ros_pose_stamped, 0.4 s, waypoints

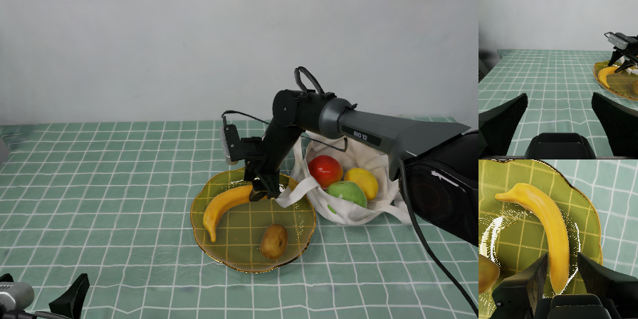R 418 2 36, 2 31 -95, 98 20 8, 45. L 173 287 148, 91 -6 -41, -4 -100 5, 100. Camera 17 25 538, 69 0 -72, -2 -100 -2
right_pose: {position: {x: 0.4178, y: 0.0020, z: 0.0365}, orientation: {x: -0.621, y: -0.768, z: -0.127, w: 0.089}}
right_gripper: {position: 0.0446}
left_pose: {position: {x: 0.1729, y: 0.2874, z: 0.1482}, orientation: {x: 0.839, y: -0.004, z: 0.543, w: 0.033}}
left_gripper: {position: 0.0998}

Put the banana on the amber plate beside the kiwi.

right_pose: {position: {x: 0.4109, y: -0.0135, z: 0.0868}, orientation: {x: -0.619, y: -0.769, z: -0.134, w: 0.087}}
right_gripper: {position: 0.0450}
